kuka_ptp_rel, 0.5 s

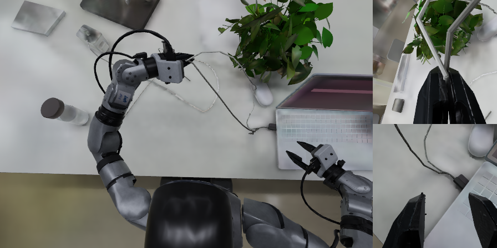R joints 56 -74 -32 3 60 -14 59, 163 -322 139, 60 51 -62, 65 -76 0, 43. L joints -78 53 -36 11 -22 7 -51, 390 23 297, 43 -84 -33, -71 -10 -70, 3. Camera 135 10 732, 17 4 -98, 3 -100 -4

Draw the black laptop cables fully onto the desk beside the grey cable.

R: PTP_REL {A1 0.00, A2 0.00, A3 0.00, A4 0.00, A5 0.10, A6 0.00, A7 0.00}
R: GRIP(44.0)
L: PTP_REL {A1 25.58, A2 10.43, A3 7.24, A4 5.71, A5 1.68, A6 -23.21, A7 -5.19}
L: GRIP(0.3)
